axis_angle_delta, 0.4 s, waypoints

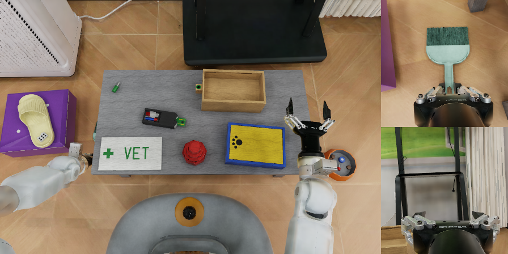R 517 -368 447, 99 -10 1, -10 -99 -5, 101. L 452 408 13, 41 -7 -91, -17 -98 0, 19. Camera 155 -4 1198, 34 0 -94, -1 -100 0

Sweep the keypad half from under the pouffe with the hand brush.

left position: -1.0 0.3 0.3; rotation: -0.16 -0.02 0.99 0.6; gripper: 0.0
